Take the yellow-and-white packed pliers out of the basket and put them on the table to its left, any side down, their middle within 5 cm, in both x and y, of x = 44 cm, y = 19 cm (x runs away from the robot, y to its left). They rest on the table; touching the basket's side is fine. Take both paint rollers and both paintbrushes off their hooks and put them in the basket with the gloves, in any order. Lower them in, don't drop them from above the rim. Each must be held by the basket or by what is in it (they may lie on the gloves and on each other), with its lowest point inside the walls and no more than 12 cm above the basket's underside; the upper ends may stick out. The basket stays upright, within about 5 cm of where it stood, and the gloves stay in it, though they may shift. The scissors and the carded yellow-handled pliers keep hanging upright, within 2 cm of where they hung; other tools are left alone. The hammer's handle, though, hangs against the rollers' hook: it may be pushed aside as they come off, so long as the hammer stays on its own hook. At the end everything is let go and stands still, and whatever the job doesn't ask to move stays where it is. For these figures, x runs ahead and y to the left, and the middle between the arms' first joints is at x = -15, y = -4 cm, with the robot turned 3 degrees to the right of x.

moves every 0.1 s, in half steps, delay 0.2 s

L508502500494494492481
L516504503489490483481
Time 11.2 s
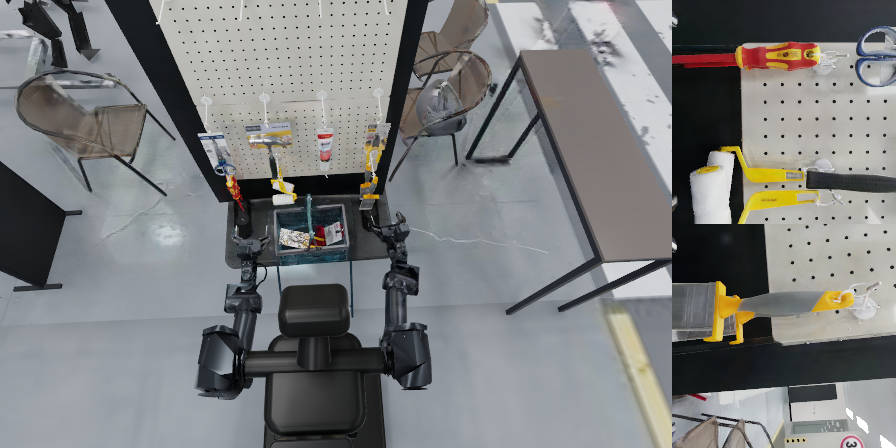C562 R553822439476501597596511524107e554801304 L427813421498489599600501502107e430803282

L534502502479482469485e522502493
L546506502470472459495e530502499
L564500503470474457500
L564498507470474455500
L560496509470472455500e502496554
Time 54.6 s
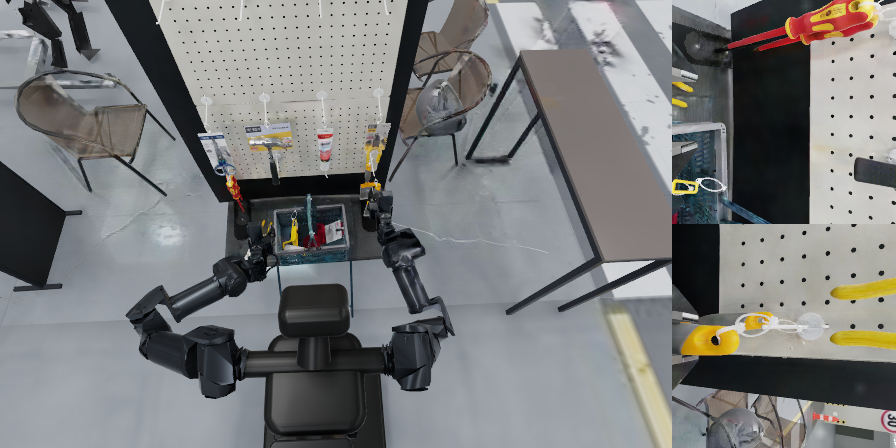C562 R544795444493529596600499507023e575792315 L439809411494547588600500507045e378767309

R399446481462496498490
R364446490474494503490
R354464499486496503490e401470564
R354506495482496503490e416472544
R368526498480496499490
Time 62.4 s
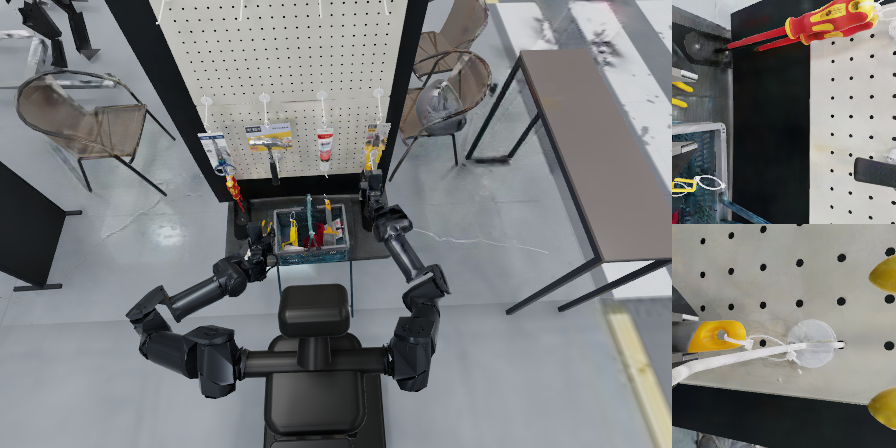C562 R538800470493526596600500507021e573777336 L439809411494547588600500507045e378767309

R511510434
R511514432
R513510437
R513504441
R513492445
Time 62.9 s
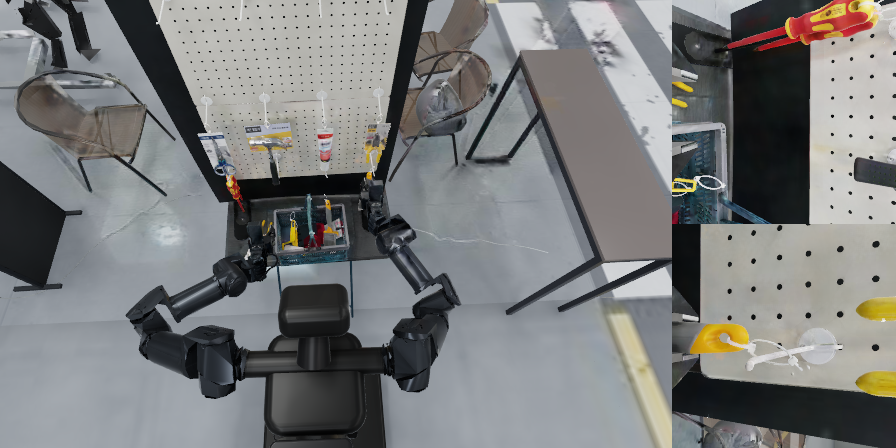C562 R538799457493526596600500507021e581781328 L439809411494547588600500507045e378767309

R511484444
R510486460
R507492474
R507496488
R504496496
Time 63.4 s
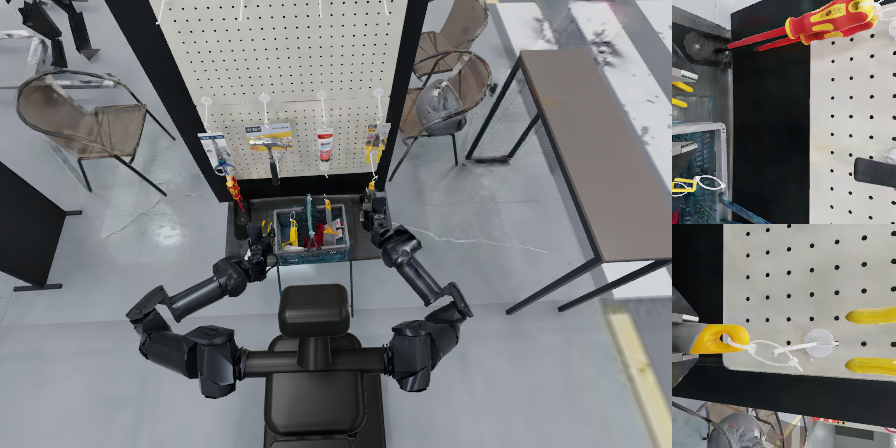C562 R539797445493526596600500508021e589783320 L439809411494547588600500507045e378767309

R504498500
R504498500
R504498500
R504498500
R504496500
R504498500
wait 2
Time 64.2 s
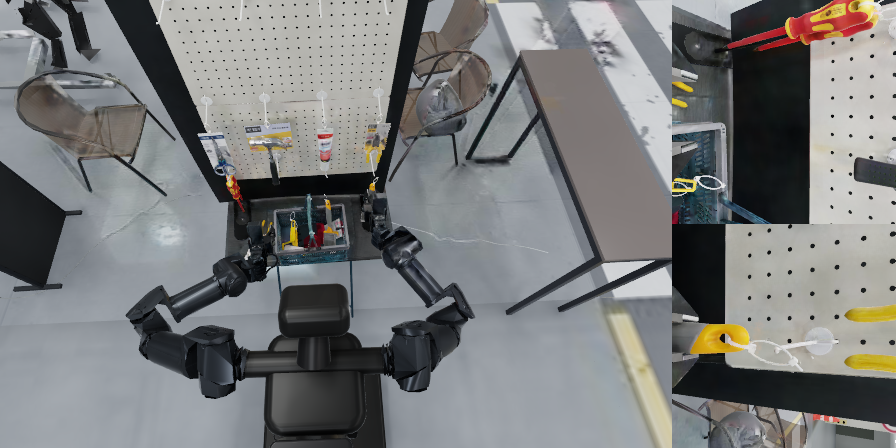C562 R540797444493526596600500507021e589782320 L439809411494547588600500507045e378767309

hold
R484486493490500500490
R469472487478498497490
R423446484468496497490
R389436481460496498490
R352444487472494501490
R346464497484494501490
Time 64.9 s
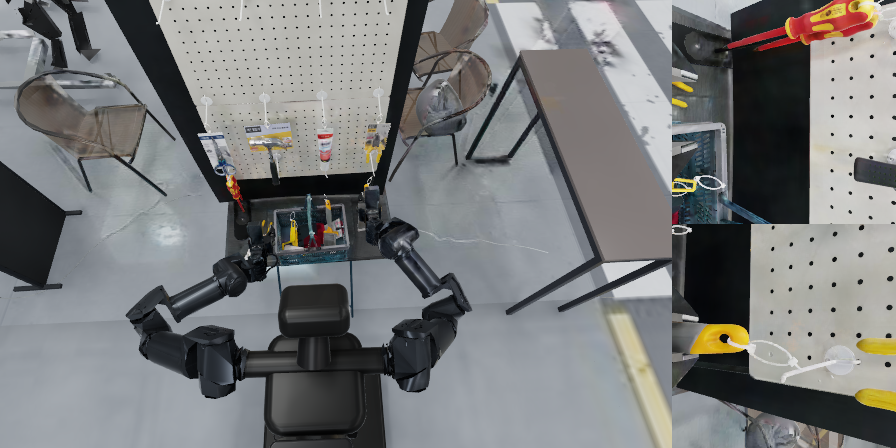C562 R532796439495548588600498507021e585780326 L439809411494547588600500507045e378767309

R358528495478494501490
R380562500474496501490
R430598507472498499490
R465612512474498499490
R493622518476500497490e477478521
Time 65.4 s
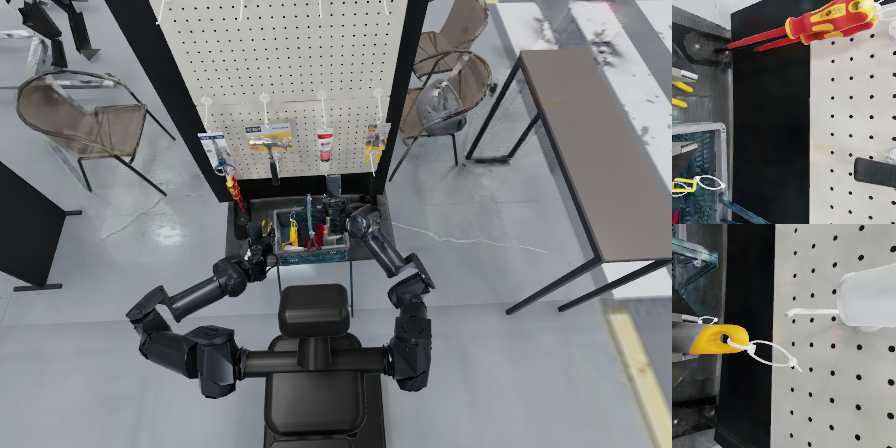C562 R502800438493566575599500510021e561777341 L439809411494547588600500507045e378767309

R495622516476500497490e471470527
R501600512484500495490
R500578506490500496490
R494556498
R494540496
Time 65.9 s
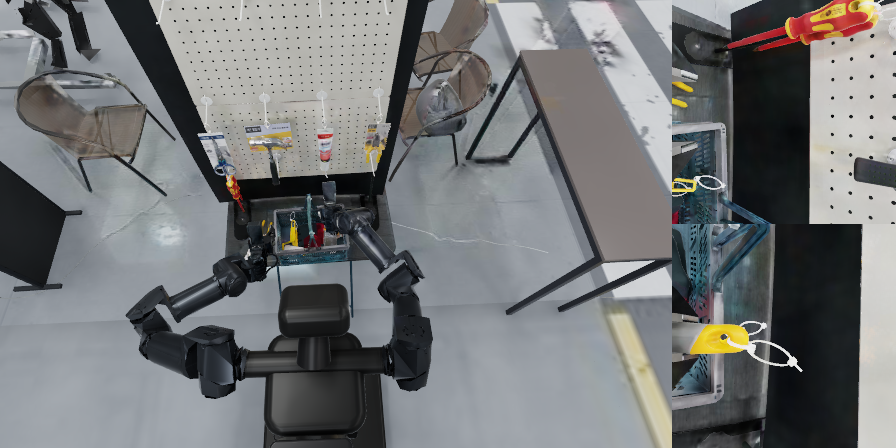C562 R500829442494579561599500510021e553773345 L439809411494547588600500507045e378767309

R494526496
R496520494
R496510496e508494504
R496504498e508492504
R506500502
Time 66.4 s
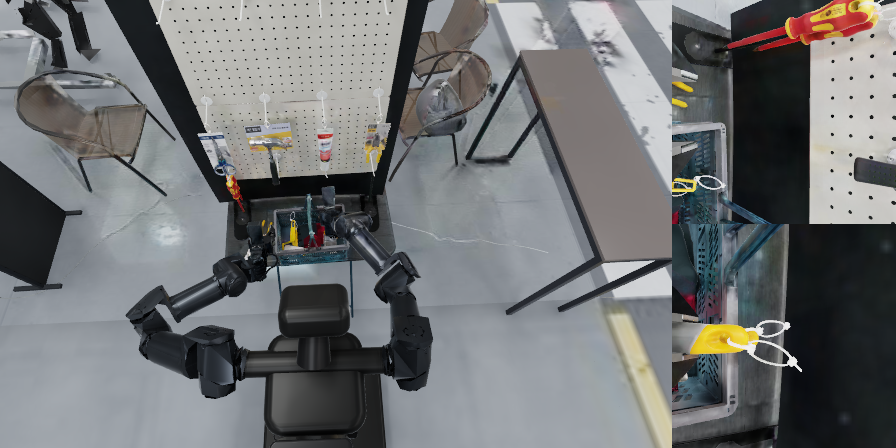C562 R499837441494580560599500510021e550773345 L439809411494547588600500507045e378767309

R506498504
hold
hold
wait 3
R500500498500500500531
R500498498500500500531
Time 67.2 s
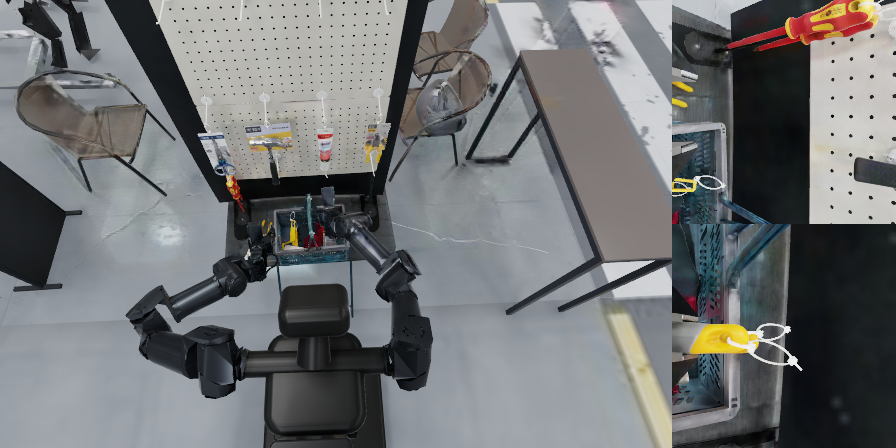C562 R499837441494580560599500510021e551772346 L439809411494547588600500507045e378767309

R500500498500500500525
R500502498500500502508
hold
hold
hold
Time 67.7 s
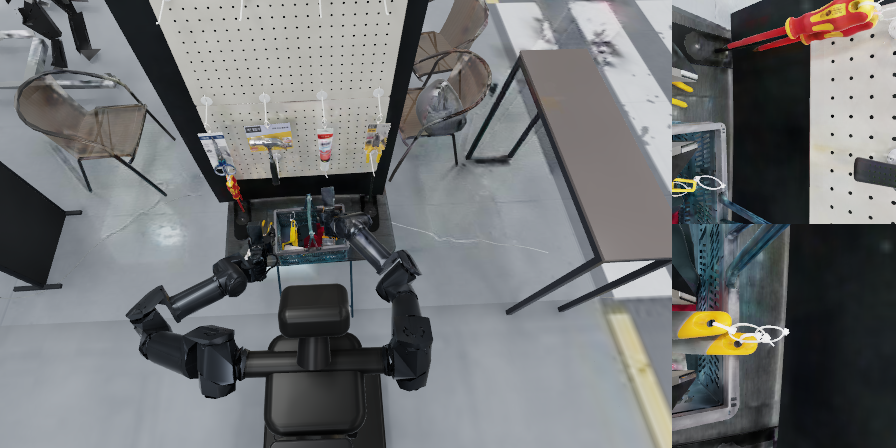C562 R499837441494580560599500510050e551772346 L439809411494547588600500507045e378767309

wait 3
R500482494
R501466486
R507434474
R514412463504500500500
R540410452518502501500
R563424439528502501500
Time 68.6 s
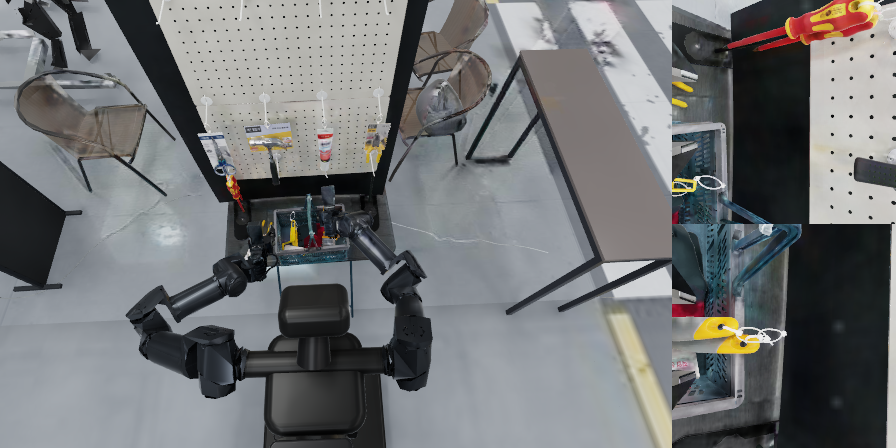C562 R500827437494580560599500510050e557774343 L439809411494547588600500507045e378767309

R573450435528502501500e609534431
R571460439524504501500e599520432
R552476456516502499500
R533488472510502498500
R517496487
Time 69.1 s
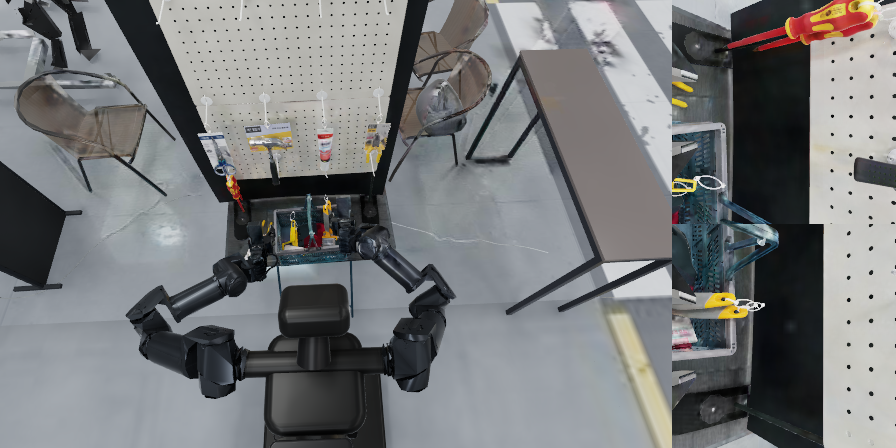C562 R512808424493564576600501508050e578781331 L439809411494547588600500507045e378767309

R506502494
R502502500
hold
hold
hold
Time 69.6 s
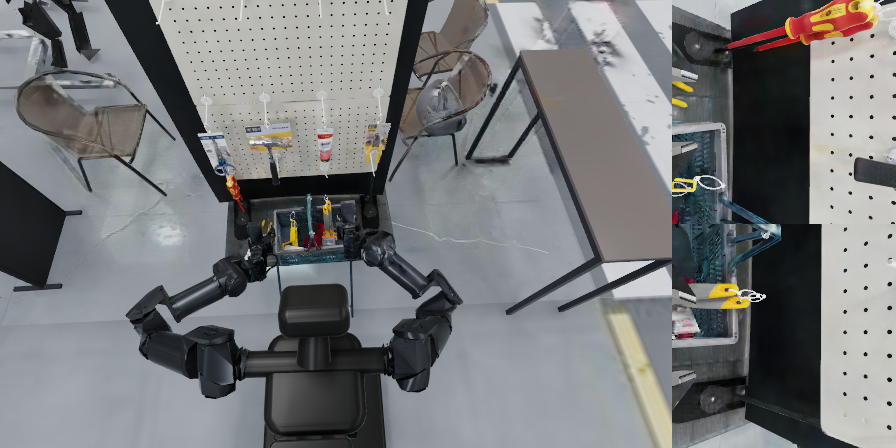C562 R515807421494562578600500507050e582781327 L439809411494547588600500507045e378767309

hold
hold
hold
hold
hold
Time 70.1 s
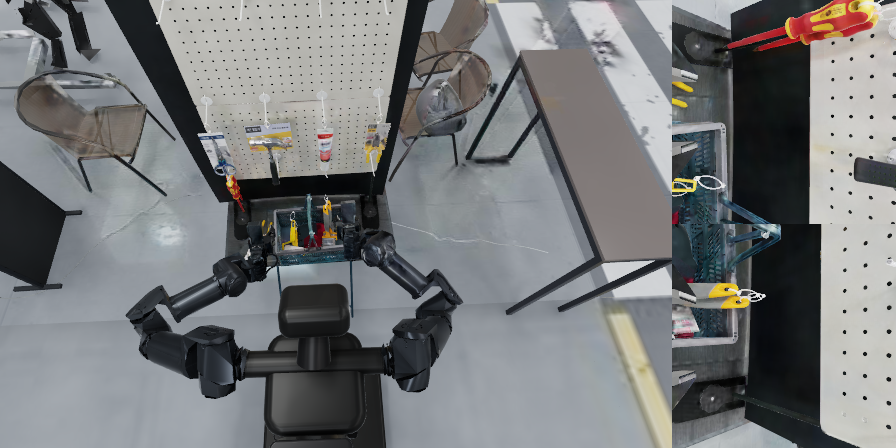C562 R515807421494562578600500507050e582781327 L439809411494547588600500507045e378767309

hold
hold
hold
hold
hold
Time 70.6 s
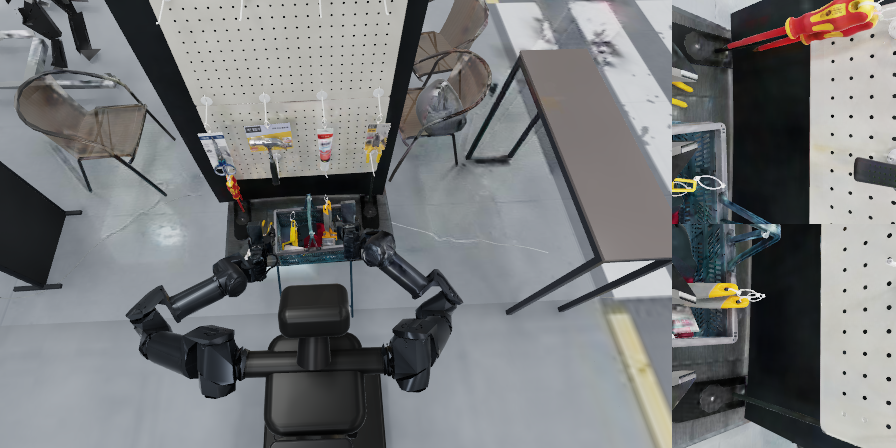C562 R516807421494562578600500507050e582781327 L439809411494547588600500507045e378767309

done
